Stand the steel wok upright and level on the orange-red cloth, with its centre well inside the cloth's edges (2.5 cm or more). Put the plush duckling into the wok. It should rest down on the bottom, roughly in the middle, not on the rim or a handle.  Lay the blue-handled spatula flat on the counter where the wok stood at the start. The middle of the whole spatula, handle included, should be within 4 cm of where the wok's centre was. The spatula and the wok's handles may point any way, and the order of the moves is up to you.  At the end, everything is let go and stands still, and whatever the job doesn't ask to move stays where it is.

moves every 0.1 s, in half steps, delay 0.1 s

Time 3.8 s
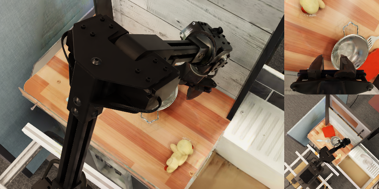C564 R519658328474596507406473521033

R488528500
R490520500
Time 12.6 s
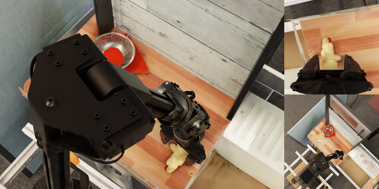C564 R519664300501600502430500571050

R498512500500498502464
R498508500500500502464
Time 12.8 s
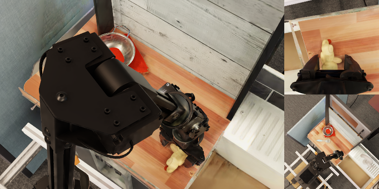C564 R519665300501600501429500571044

R498504500500500500477
R498504500500500502488
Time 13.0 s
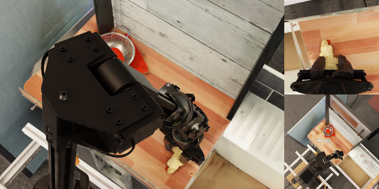C564 R519666300501600501429500570027

R498504500500500502487
R498504500498498502488
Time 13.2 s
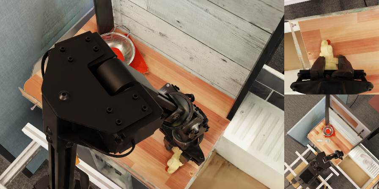C564 R519666300501600501429500570027

R498482500498504502490
R498458500500512500490
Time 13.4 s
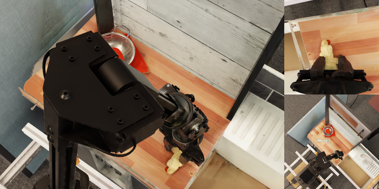C564 R518666300500600501429500571027

R496434512502520498490
R492422523503524496490
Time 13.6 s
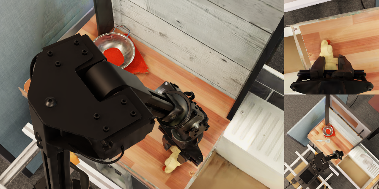C564 R517662299498600500434499575027

R481450546503522496490
R471478566503516496490
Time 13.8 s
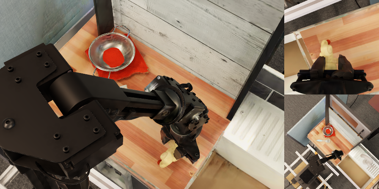C564 R516654302499600501445499584027

R466494564500510500490
R464496563500512500490
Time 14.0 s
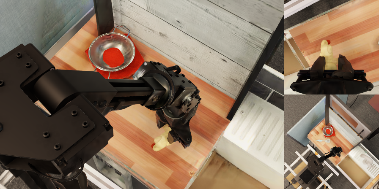C564 R513654307500600501449499586027

R462498563500516500490
R462498563500512500490
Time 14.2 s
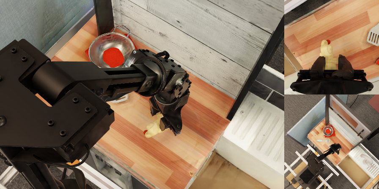C564 R509653315500600501456499590027

R462498563498512500490
R461500567498514500490
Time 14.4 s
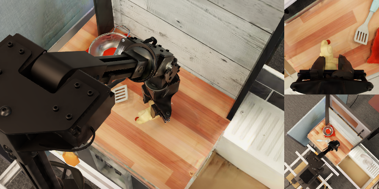C564 R506653319500600501460499592027

R462500563500512500490
R462498563500514500490
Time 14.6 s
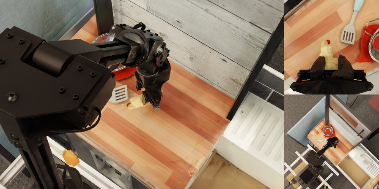C564 R503654325500600501466499594027

R460498565500516500490
R460498563500514500490
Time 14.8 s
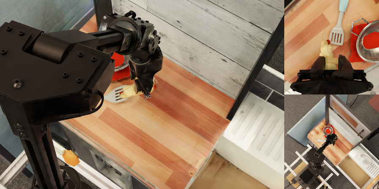C564 R499653331500600501472499596027

R463500557500512502490
R468500552500510500490
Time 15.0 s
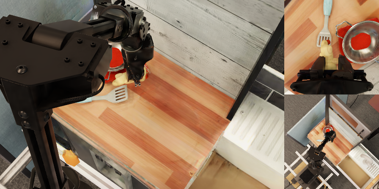C564 R496653337500600501478499597027

R471500544498508500490
R474500536498508500490
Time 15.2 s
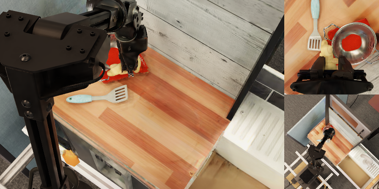C564 R493654342500600501482499598027

R482498526
R483500520500502500490
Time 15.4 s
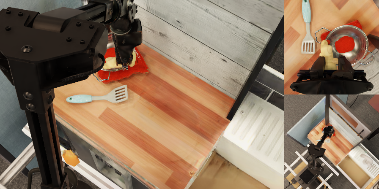C564 R492654345500600501485499599027

R485502520500504500490
R487502518500504500490
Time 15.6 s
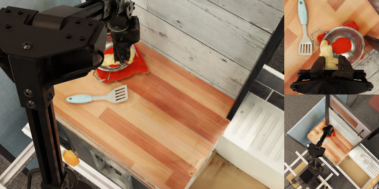C564 R490654347501600501487499599027

R488502514
R488502514498502502490
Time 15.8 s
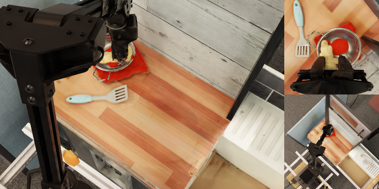C564 R490654348501600501488499599027

R488502514498502502490
R488502514500504500490
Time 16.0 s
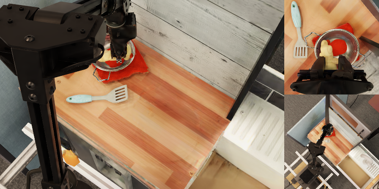C564 R489655350500600501489499599027

R490500511
R491498505
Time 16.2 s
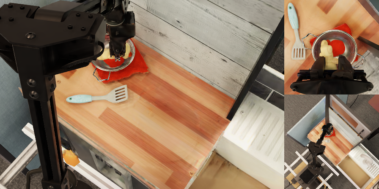C564 R489655350501600501491499600027

R493498503
R493498503
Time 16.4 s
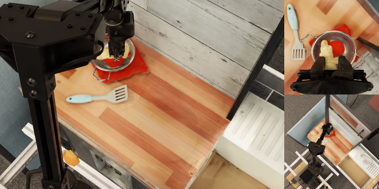C564 R488655350501600501491499600027

R495498503
R495498503
R496498501
hold
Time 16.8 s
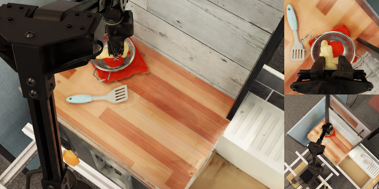C564 R488655351501600501491499600027

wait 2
R499516504
R499534504
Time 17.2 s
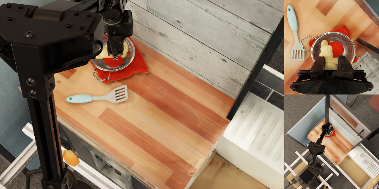C564 R488655351500600500491500600027

R500540502
R500532502
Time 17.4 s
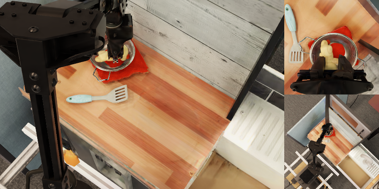C564 R488659351500600499490501600027

R500522502
R500518500
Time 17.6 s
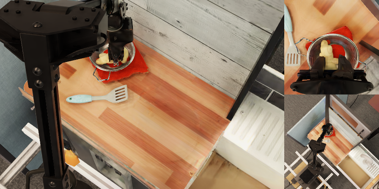C564 R488661351500600499491501600027

R500510500502500500517
R500506500500500500517
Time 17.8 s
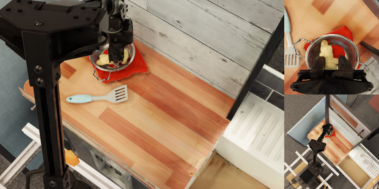C564 R488662351500600500491500600029

R500502500500498500512
hold
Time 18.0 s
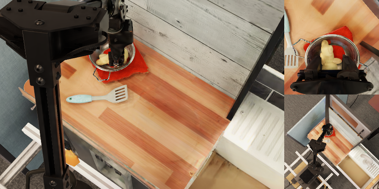C564 R488663351500600500491500600042

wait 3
R500478502
R500454502
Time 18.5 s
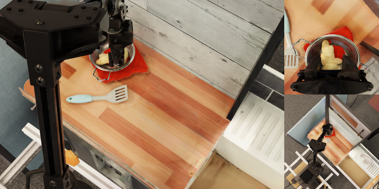C564 R488663351500600500491501600042

R490444484
R482434475
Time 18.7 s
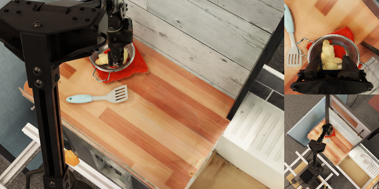C564 R487659351500600499491501600042

R468460459504500501496
R460492443
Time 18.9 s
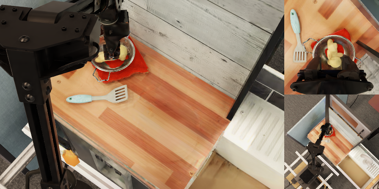C564 R485653348500600501490499600042

R461504441
R464508446
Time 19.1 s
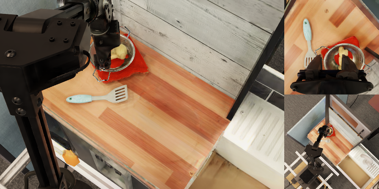C564 R480654341500600499490501600039

R467512454
R472514461
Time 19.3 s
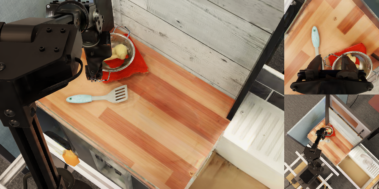C564 R478655337500600500490500600039

R477510468
R485504479
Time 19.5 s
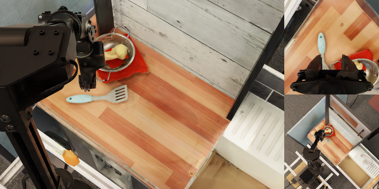C564 R475656333500600499490501600039

R488506484
R492508489
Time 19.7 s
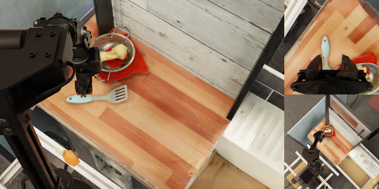C564 R474657331500600499490501599039

R492508487
R494508489
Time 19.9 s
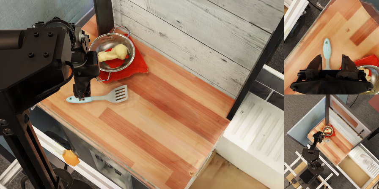C564 R473658330500600500490500599039

R492508489
R494508489
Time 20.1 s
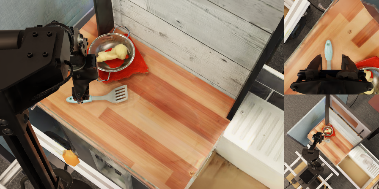C564 R472659329500600500490500599039

R494508489
R495504493
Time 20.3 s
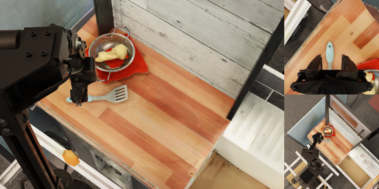C564 R471660328500600501490499599039

hold
hold
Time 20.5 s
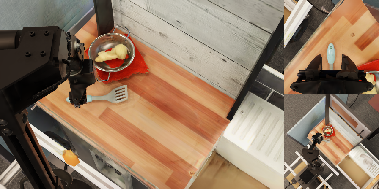C564 R471660328500600500490500599039

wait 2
R500514500
R500530500
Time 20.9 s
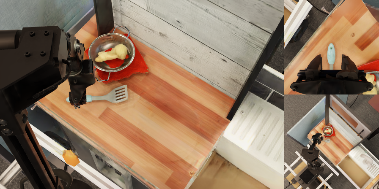C564 R471660328500600501490499600039

R501532496
R501528494
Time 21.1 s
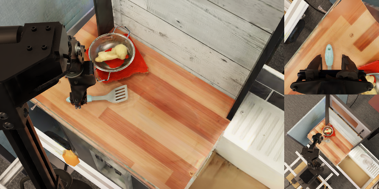C564 R471663328500600502491498600039

R500520498
R500516498
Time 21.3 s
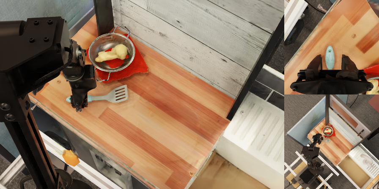C564 R471665328500600502491498600039

R500510498498498500461
R500506498498498500461
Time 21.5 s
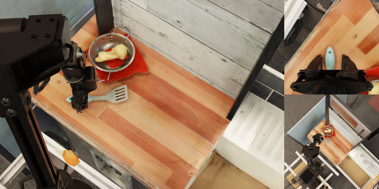C564 R471666328500600502491498600032

R500504498498500500475
R500502498498500500484
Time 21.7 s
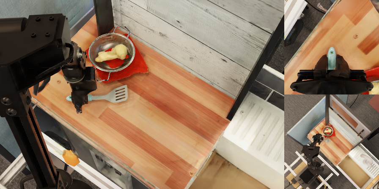C564 R471666328500600502491498600017

R500502500500498500484
R500504500500498500484
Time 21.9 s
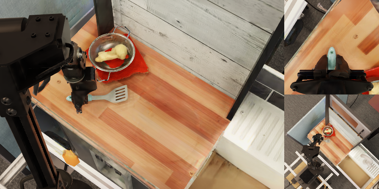C564 R471666328500600502491498600017

R500478498
R500454500
R500464500
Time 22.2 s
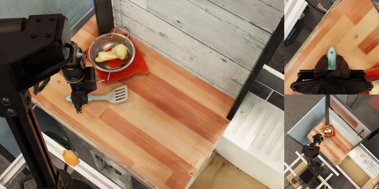C564 R471665328500600500491500600017

R501480504
R502494500
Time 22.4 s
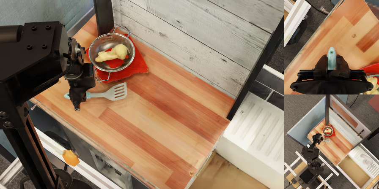C564 R471662328499600501491499600017

R500492502
R500492502
R500494500
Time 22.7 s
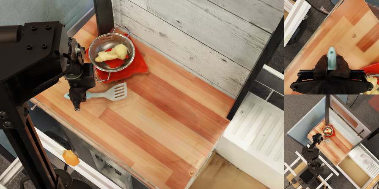C564 R471662328499600501491499600017

R502494502
hold
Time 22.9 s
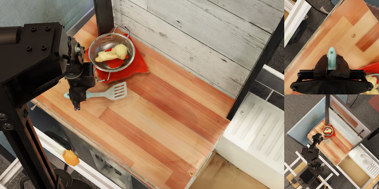C564 R471662327499600501491499600017

hold
hold
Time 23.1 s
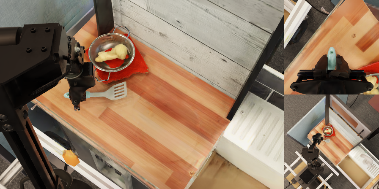C564 R471662328499600501491499600017

hold
R516488500
R532474503
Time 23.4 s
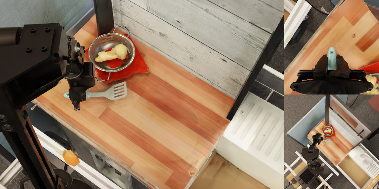C564 R471661327499600500491500600017

R554480506
R571492509
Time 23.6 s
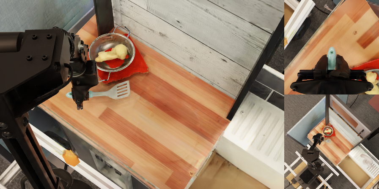C564 R474659327499600500490500599017

R571498509
R572504505
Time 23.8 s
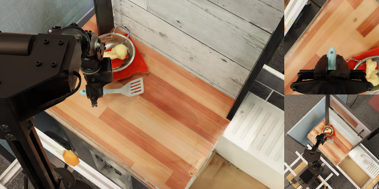C564 R480658328499600501490499599017

R574504505
R558506503
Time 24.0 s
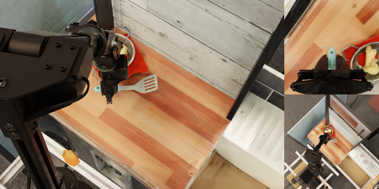C564 R487658329499600502490498599017

R544518503
R538532502
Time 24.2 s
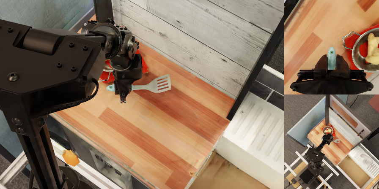C564 R492658330499600502491498600017

R532538501
R524534504
